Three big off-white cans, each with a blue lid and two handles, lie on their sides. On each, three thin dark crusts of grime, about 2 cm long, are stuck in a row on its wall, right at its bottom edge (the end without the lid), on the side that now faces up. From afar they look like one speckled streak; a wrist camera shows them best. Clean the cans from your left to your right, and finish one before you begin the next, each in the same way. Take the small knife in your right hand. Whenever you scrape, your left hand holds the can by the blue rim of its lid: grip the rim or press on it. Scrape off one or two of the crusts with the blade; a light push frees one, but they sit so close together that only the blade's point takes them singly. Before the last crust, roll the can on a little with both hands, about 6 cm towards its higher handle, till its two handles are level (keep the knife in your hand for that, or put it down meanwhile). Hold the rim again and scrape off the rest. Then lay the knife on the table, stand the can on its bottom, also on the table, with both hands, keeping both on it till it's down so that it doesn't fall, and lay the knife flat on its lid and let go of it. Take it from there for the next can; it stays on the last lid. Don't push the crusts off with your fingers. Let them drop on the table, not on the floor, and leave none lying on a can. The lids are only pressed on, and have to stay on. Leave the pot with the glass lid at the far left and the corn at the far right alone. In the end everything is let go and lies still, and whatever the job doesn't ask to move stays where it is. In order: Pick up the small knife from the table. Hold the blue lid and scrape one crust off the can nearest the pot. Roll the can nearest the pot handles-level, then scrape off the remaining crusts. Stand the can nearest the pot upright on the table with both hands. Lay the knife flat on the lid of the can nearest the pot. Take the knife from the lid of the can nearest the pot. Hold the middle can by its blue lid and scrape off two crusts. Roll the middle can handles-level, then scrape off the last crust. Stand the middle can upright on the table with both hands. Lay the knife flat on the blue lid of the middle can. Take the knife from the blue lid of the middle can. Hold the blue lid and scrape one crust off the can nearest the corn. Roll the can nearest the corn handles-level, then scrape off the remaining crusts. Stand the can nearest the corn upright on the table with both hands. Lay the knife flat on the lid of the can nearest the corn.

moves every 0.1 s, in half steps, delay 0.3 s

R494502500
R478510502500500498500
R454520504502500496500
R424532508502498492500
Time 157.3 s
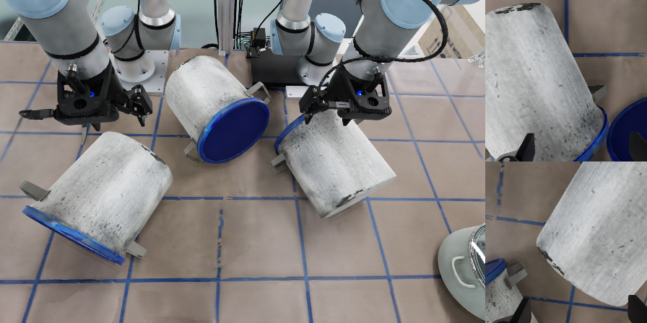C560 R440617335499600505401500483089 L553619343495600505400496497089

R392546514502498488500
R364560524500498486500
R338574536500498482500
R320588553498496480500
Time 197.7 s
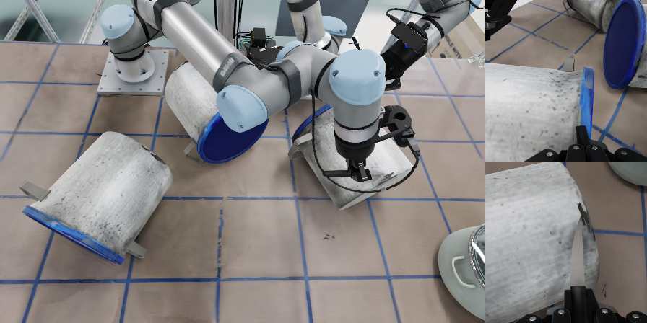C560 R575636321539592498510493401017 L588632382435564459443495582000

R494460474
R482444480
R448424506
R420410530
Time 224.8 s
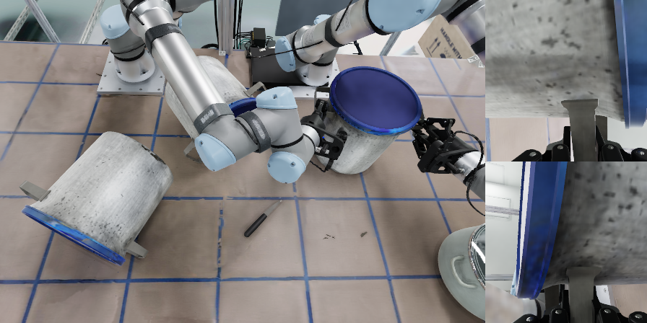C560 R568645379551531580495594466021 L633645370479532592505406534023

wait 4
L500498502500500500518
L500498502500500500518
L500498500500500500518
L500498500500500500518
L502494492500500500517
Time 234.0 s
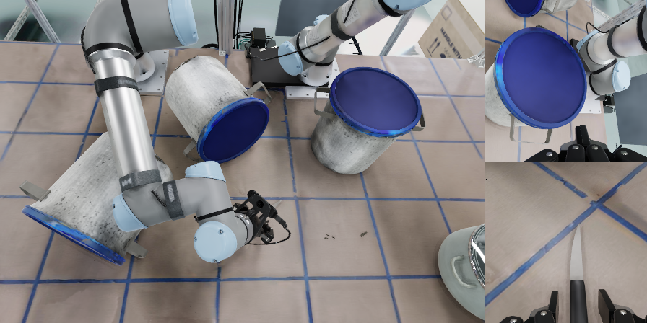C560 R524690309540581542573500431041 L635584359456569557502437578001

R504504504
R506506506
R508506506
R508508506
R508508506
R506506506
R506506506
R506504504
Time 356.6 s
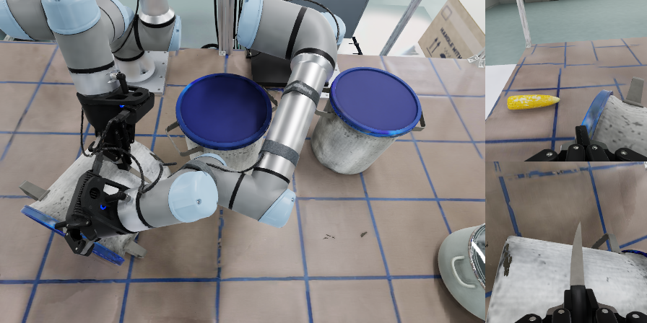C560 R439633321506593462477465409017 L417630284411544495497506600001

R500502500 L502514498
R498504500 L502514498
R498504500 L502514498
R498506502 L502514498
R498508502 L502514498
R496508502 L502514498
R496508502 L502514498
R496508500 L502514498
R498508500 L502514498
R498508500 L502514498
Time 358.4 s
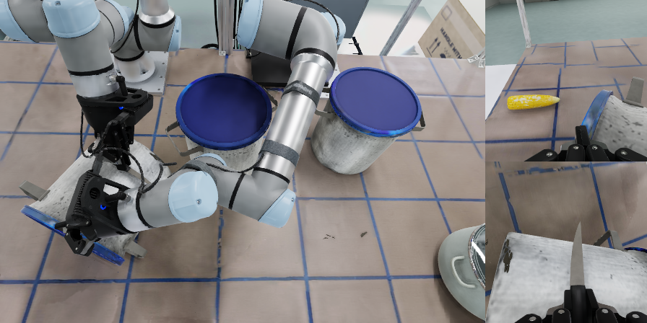C560 R438635321506593462477465409017 L417630284411544495497506600001

L502514498
L502514498
L502514498
L502514498
L502514498
L502514498
R500502500 L502514498
L502514498
L502514498
L502514498
L502514498
L502514498
L502514498
L502514498
L502514498
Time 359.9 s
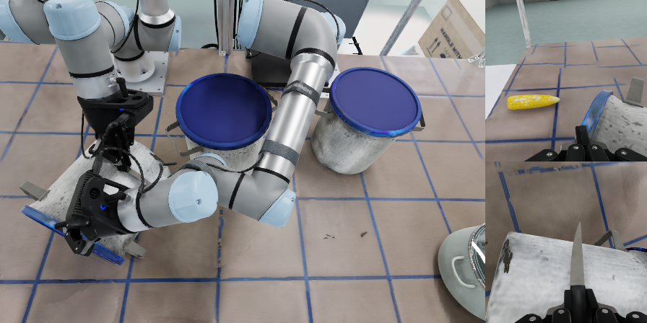C560 R438636321506592462477465409017 L417630284411544495497506600001

L502514498
R498502500 L502514498
L502514498
R496502502500500498490 L498514500
R492502504500500496490 L494512502
R484500508498500492490 L486512506
R476498512496500490490 L478510510
R472498514496500488490 L472510512
R470498516494500486490 L468508514
R468498516494498486490 L468508514
R468498518494498484490 L466508514
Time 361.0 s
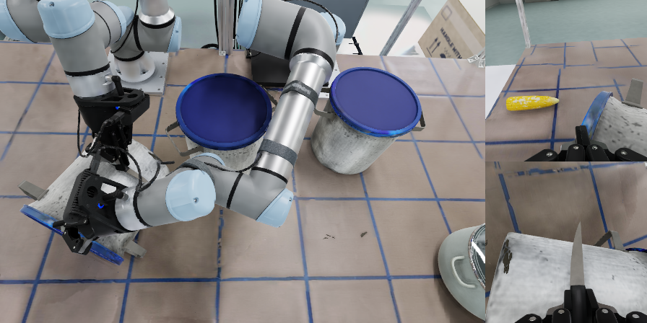C560 R436636322508592461476464410017 L415629285411544495497505600001

R466498518494498484490 L466508516
R466498518494500484490 L466510516
R466500518494500484490 L466510516
R466500518494500486490 L466510516
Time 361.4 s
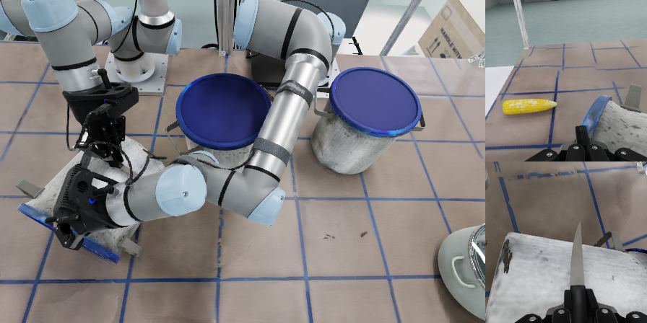C560 R433635323514590459474463411017 L411629287411544495497505600001

R468500518494500486490 L466510516
R466500516494500486490 L466510516
R466500516494500486490 L466510516
R466500516494500484490 L466510514
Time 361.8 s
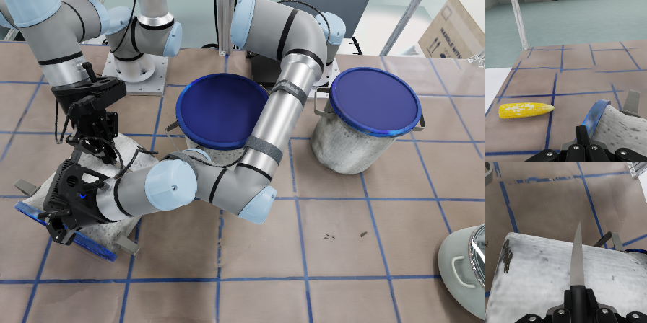C560 R429634325520587456472462412017 L407629289411544495497505600000

R466502518496500484490 L466512516
R466502518496500484490 L464512516
R466502518496500484490 L464512516
R466502518494500486490 L464512516
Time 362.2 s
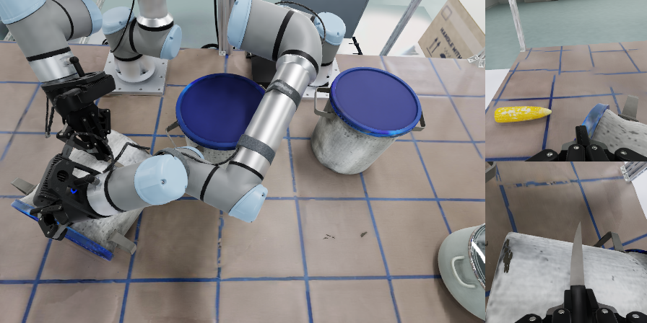C560 R425634327526585453470461413017 L403628290411545495497505600000

R468504518494500486490 L466512516
R468504516494500486490 L468512514
R474504514496500488490 L474512512
R476504514496500490490 L476512512
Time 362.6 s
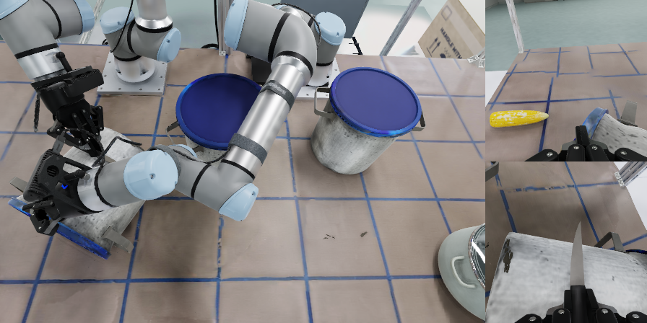C560 R421633329531582451467461414017 L399628293411545495497505600000

R478504512498500490490 L478512510
R478504512498500490490 L480512510
R482504510498500492490 L484512506
R484506510498500492490 L484512506
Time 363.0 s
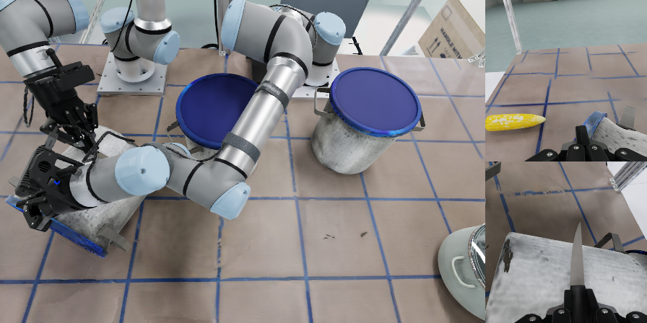C560 R418633330535578449466460415017 L395628294411545495497505600000

R484506510498500494490 L486512506
R484506508498500494490 L486512506
R484506508 L486512506
R486506508500500494490 L488512504
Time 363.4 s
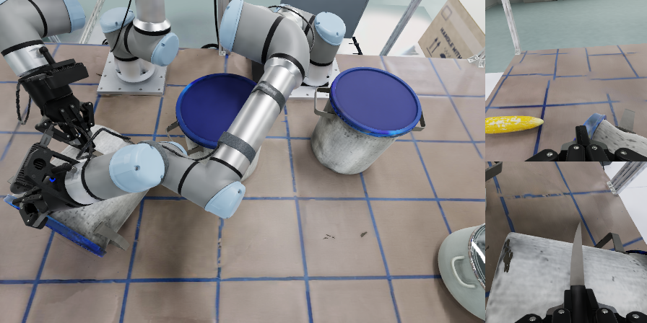C560 R416633331538576448464460415017 L393628295411545495497505600000

R488506508 L488512504
R488506508 L490512504
R488506508500500496490 L490512504
R490506508 L492512504
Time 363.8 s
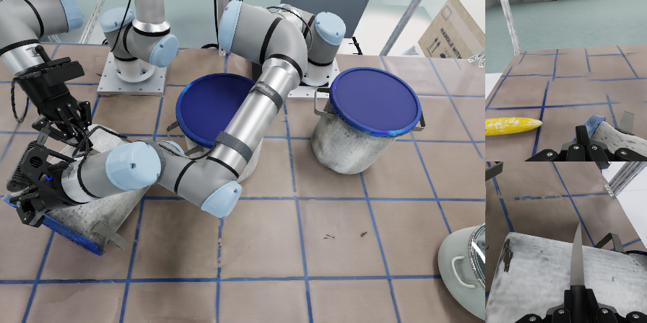C560 R414633332540575447463460416017 L391628296411545495497505600000

R490506508500500496490 L492512502
R490506506 L492512502
R492506506500500496490 L492512502
R492506506 L494512502
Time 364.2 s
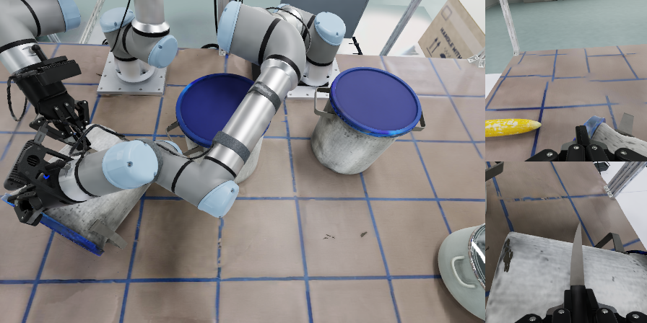C560 R413633332541574447463460416017 L390628297411545495497505600000

R492506506 L494512502
R492506506500500496490 L494512502
R492506506 L494512502
R492506506 L494512502
